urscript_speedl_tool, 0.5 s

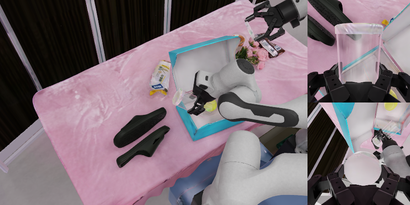R 366 794 848, -83 53 -15, 34 29 -89, 73. L 158 1077 700, -47 88 10, 19 -1 98, 68. Camera 1213, 0 84 55, 100 0 0

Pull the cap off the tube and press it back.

speedl(in_tool([0.000, 0.002, -0.002, 0.00, 0.00, 0.00]), a=5) # right
rq_move(155) # right
speedl(in_tool([-0.003, -0.001, 0.003, 0.01, -0.03, 0.00]), a=5) # left
rq_move(172) # left
